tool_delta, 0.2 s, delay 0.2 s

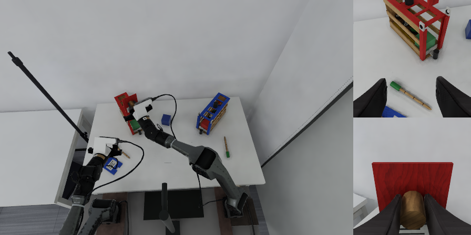R -237 742 582, -55 9 83, 83 6 55, 22. L -329 806 395, 1 57 82, 100 7 -6, 50. Camera 1032, -2 83 56, 100 2 0

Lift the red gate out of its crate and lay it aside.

R527589436513480540490 L500500500500500500501
